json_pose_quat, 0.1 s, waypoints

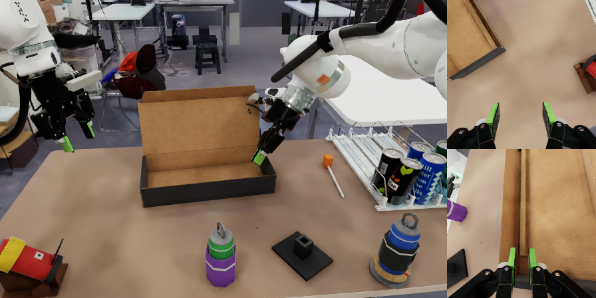R 583 -102 82, -41 59 -70, 88 6 -47, 21. L 506 332 202, -12 -24 -96, -90 43 0, 60. Camera -149 53 564, 85 -7 -52, -8 -100 0
{"right": {"position": [0.583, -0.102, 0.082], "rotation": [0.388, -0.683, -0.618, -0.048], "gripper": 0.021}, "left": {"position": [0.506, 0.332, 0.202], "rotation": [0.115, 0.528, -0.838, 0.073], "gripper": 0.060}}

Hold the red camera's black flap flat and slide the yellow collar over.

{"right": {"position": [0.585, -0.104, 0.086], "rotation": [0.388, -0.681, -0.619, -0.045]}, "left": {"position": [0.507, 0.331, 0.202], "rotation": [0.113, 0.528, -0.839, 0.070]}}
